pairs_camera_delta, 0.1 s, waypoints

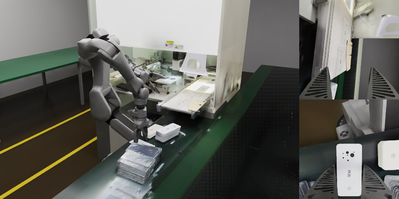R -57 272 1768, 0 94 34, 66 -26 71, 80. L 92 -108 2094, 86 48 -20, 36 -83 -42, 118. Camera 876, 0 -94 -34

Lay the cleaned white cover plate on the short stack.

R: position x=+0 y=+0 z=+0 rotation rx=+0.1 ry=-0.2 rz=-0.3 grip=-23 | L: position x=+0 y=+1 z=+1 rotation rx=+0.2 ry=+0.0 rz=+0.3 grip=+2
